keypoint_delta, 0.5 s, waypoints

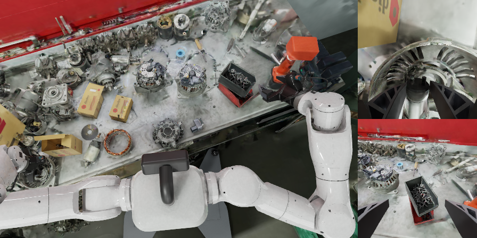R 341 802 439, -38 58 72, 89 0 46, 80. L -653 1101 168, -8 100 4, 34 6 -94, 41. Camera 1150, -1 94 35, 100 1 0

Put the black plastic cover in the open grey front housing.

L510370503509501495504502503
